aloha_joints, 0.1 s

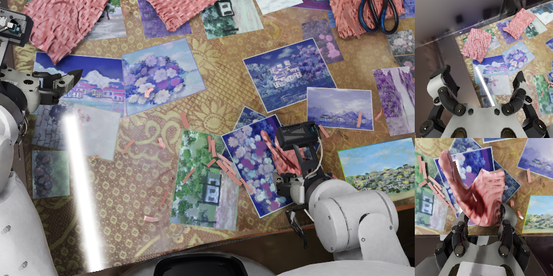R joints -105 -91 64 -125 -108 10 79, 286 -104 43, 43 3 -90, 18 -98 6, 64. L joints 84 -84 -117 -117 62 -33 -70, 450 351 188, 76 -20 -61, -25 -97 1, 121. Camera 160 210 864, 23 -17 -96, -5 -98 17
[1.466, -1.471, -2.037, -2.040, 1.075, -0.572, -1.230, 1.00, -1.841, -1.582, 1.125, -2.183, -1.889, 0.174, 1.376, 0.53]

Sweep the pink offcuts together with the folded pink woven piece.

[1.466, -1.471, -2.037, -2.040, 1.075, -0.572, -1.230, 1.00, -1.913, -1.579, 1.189, -2.236, -1.888, 0.235, 1.359, 0.48]
